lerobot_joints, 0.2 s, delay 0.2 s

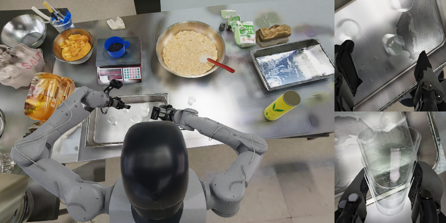R joints -25 -47 14 -109 -46 -8 44, 450 -7 130, 45 59 -68, 89 -29 34, 51. L joints -14 -33 15 -93 -22 0 -54, 480 201 187, 20 -45 -87, -47 -82 32, 69. Camera 29 -46 1209, 36 0 -93, -4 -100 -2
{"right_j1.pos": -25.1, "right_j2.pos": -46.7, "right_j3.pos": 14.3, "right_j4.pos": -109.4, "right_j5.pos": -46.4, "right_j6.pos": -7.6, "right_j7.pos": 43.7, "right_grip.pos": 42, "left_j1.pos": -13.9, "left_j2.pos": -33.1, "left_j3.pos": 14.7, "left_j4.pos": -92.7, "left_j5.pos": -22.4, "left_j6.pos": -0.2, "left_j7.pos": -53.6, "left_grip.pos": 57}

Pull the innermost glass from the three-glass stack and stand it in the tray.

{"right_j1.pos": -25.1, "right_j2.pos": -54.8, "right_j3.pos": 13.0, "right_j4.pos": -103.2, "right_j5.pos": -53.4, "right_j6.pos": -7.8, "right_j7.pos": 35.7, "right_grip.pos": 9, "left_j1.pos": -13.3, "left_j2.pos": -27.9, "left_j3.pos": 13.4, "left_j4.pos": -97.6, "left_j5.pos": -24.3, "left_j6.pos": -1.6, "left_j7.pos": -49.4, "left_grip.pos": 58}
